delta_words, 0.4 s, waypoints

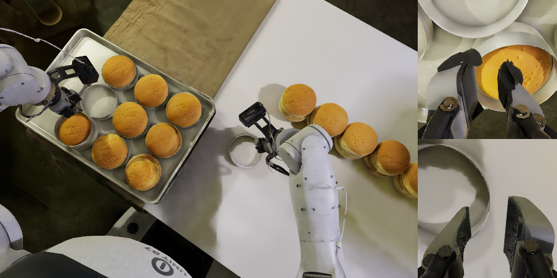R 162 879 193, -23 92 31, 79 0 61, 28. L -369 780 258, 8 99 6, 58 0 -81, 13. Camera 904, 0 98 21, 100 0 0

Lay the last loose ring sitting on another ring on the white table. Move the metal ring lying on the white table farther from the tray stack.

R away 1 tipaway 0 close 1 L left 38 down 1 away 5 ccw 2 close 1
